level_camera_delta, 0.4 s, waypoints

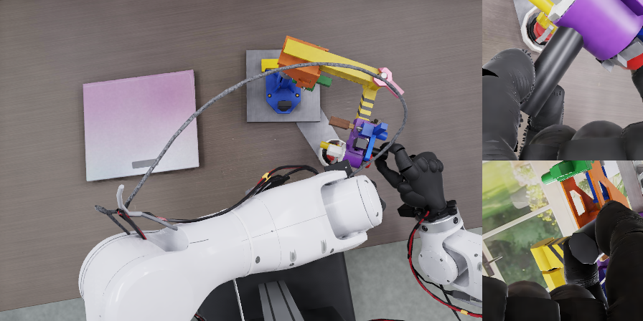R 267 974 90, -93 11 34, -28 36 -89, 15, tips 15 -129 192, 16 -158 188, -2 -123 118, 10 -123 107, 23 -120 99. L 181 952 31, -35 80 48, 83 51 -23, 13, tips -15 129 193, -17 151 191, -27 122 117, -12 121 111, 6 120 104. Camera 1167, 0 100 8, 100 0 0

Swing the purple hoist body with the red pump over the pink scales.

R500489509499499500485t500500500i500499500l500500500 L500500500500500500487t499500500i500500500m500500500
